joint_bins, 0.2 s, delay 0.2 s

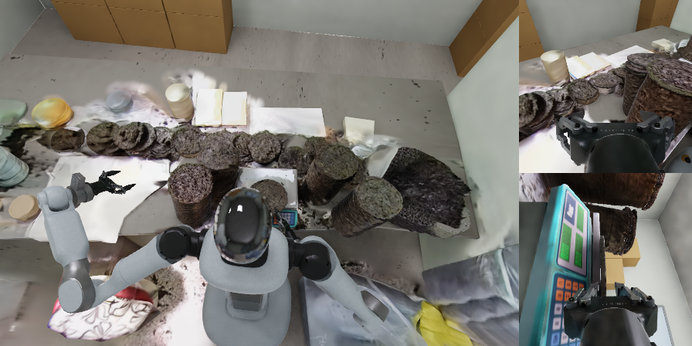R joints -99 44 -4 104 -71 -7 39, 303 -102 202, 82 58 1, -1 -1 100, 30. L joints 136 -39 -112 -92 -39 23 77, 299 573 426, 68 -42 -60, -51 -86 1, 102. Camera -192 -43 1540, 46 3 -89, 11 -99 2

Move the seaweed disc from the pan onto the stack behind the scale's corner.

148 115 99 128 144 113 136 76 128 128 128 128 128 128 128 255
